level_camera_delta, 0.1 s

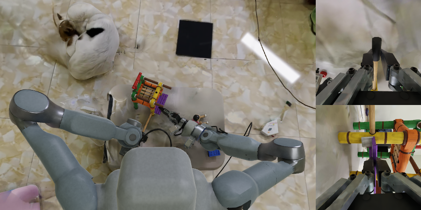R 16 1221 443, -80 10 60, -10 -99 4, 5. L -76 1221 304, 10 96 24, -92 0 39, 13. Camera 1285, 0 94 35, 100 0 0

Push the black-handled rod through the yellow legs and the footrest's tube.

R500500500500500500495 L503499507500500500487
